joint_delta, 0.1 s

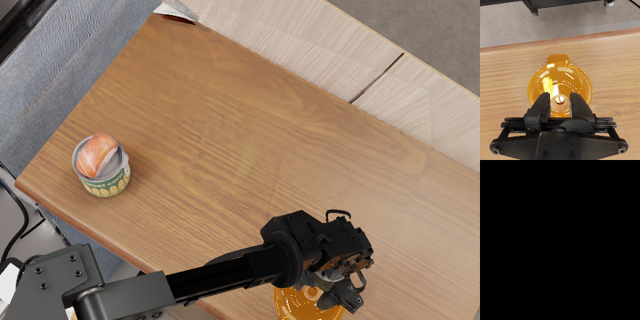R joints -30 9 21 0 64 -26, 259 -144 68, -8 2 -100, 6 100 1, 23. Camera 65 -177 845, 33 23 -92, 58 -81 0

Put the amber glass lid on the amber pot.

R503482529500460503477
